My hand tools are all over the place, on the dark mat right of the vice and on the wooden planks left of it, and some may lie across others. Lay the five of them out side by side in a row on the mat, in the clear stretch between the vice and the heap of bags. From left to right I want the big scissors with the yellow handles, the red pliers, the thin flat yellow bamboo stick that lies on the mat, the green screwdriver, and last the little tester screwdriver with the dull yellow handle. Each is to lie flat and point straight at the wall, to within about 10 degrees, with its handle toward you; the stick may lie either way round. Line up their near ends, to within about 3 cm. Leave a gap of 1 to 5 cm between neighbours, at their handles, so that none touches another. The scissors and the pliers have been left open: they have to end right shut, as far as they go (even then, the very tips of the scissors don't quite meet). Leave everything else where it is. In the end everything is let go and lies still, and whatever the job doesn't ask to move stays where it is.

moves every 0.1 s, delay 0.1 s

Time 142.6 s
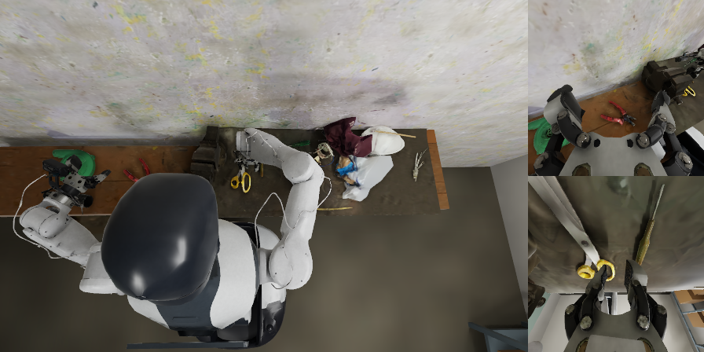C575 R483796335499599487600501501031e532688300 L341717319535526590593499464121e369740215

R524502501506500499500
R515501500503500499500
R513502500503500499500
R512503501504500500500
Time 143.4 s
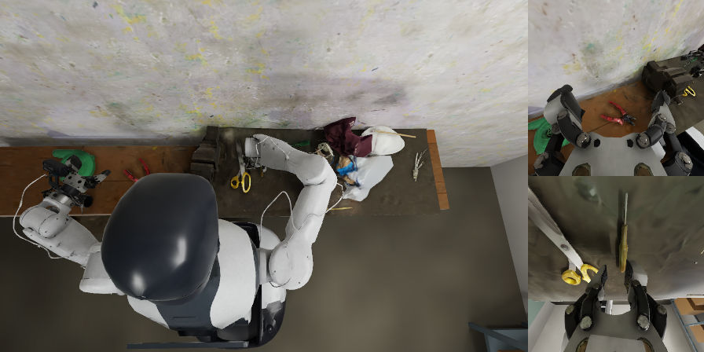C575 R492798336500600497600500502031e541687298 L341717319535526590593499464121e369740215

R509502500
R509502500502500499500
R508502501
R507502500
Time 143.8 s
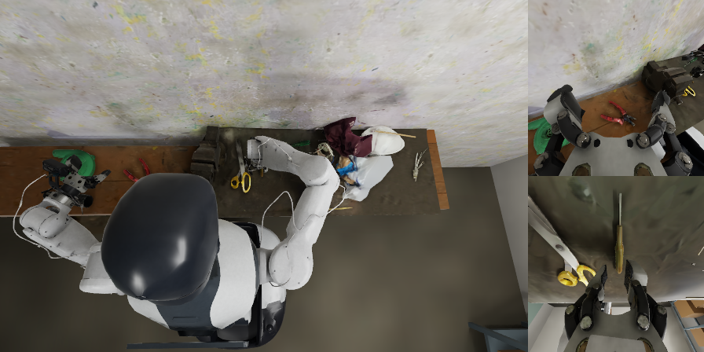C575 R494799336500600499600500503031e543687297 L341717319535526590593499464121e369740215

R505501500
R504501501e499495501
R504501500e499495501
R503500501
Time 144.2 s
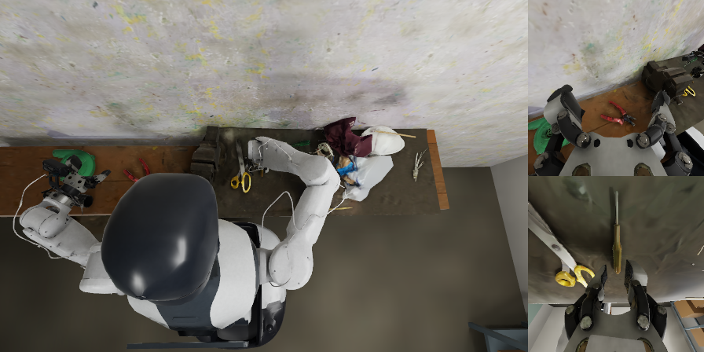C575 R495799336500600499600500503031e543687297 L341717319535526590593499464121e369740215

R503500501
R502500500
hold
hold
hold
